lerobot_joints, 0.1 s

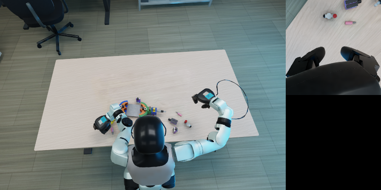R joints -30 -77 -6 32 -18 -57 29, 280 -307 224, 0 1 -100, 70 72 1, 30, tips -11 63 126, -11 100 125, -47 42 56. L joints -74 1 76 41 77 92 51, 222 293 60, -8 10 -99, -31 94 12, 26, tips 11 62 126, 11 97 129, 46 40 54. Camera -112 27 1105, 47 -1 -88, -5 -100 -2
{"right_j1.pos": -30.2, "right_j2.pos": -77.4, "right_j3.pos": -5.7, "right_j4.pos": 32.5, "right_j5.pos": -18.5, "right_j6.pos": -57.2, "right_j7.pos": 29.4, "right_grip.pos": 31, "right_thumb_x.pos": -11.5, "right_thumb_y.pos": 62.5, "right_thumb_z.pos": 126.4, "right_index_x.pos": -11.1, "right_index_y.pos": 100.5, "right_index_z.pos": 124.5, "right_middle_x.pos": -46.9, "right_middle_y.pos": 42.4, "right_middle_z.pos": 55.6, "left_j1.pos": -73.7, "left_j2.pos": 0.9, "left_j3.pos": 75.5, "left_j4.pos": 41.5, "left_j5.pos": 77.4, "left_j6.pos": 91.8, "left_j7.pos": 50.6, "left_grip.pos": 28, "left_thumb_x.pos": 10.6, "left_thumb_y.pos": 62.2, "left_thumb_z.pos": 126.3, "left_index_x.pos": 11.3, "left_index_y.pos": 96.8, "left_index_z.pos": 129.5, "left_middle_x.pos": 45.8, "left_middle_y.pos": 39.6, "left_middle_z.pos": 54.2}

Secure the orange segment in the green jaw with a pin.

{"right_j1.pos": -30.2, "right_j2.pos": -77.4, "right_j3.pos": -5.7, "right_j4.pos": 32.5, "right_j5.pos": -18.5, "right_j6.pos": -57.2, "right_j7.pos": 29.4, "right_grip.pos": 36, "right_thumb_x.pos": -11.4, "right_thumb_y.pos": 63.3, "right_thumb_z.pos": 126.4, "right_index_x.pos": -10.9, "right_index_y.pos": 99.7, "right_index_z.pos": 124.3, "right_middle_x.pos": -46.9, "right_middle_y.pos": 42.4, "right_middle_z.pos": 55.5, "left_j1.pos": -76.2, "left_j2.pos": -0.9, "left_j3.pos": 81.6, "left_j4.pos": 44.0, "left_j5.pos": 78.1, "left_j6.pos": 91.5, "left_j7.pos": 54.4, "left_grip.pos": 35, "left_thumb_x.pos": 10.6, "left_thumb_y.pos": 62.3, "left_thumb_z.pos": 126.3, "left_index_x.pos": 11.1, "left_index_y.pos": 95.9, "left_index_z.pos": 129.2, "left_middle_x.pos": 45.8, "left_middle_y.pos": 39.6, "left_middle_z.pos": 54.2}
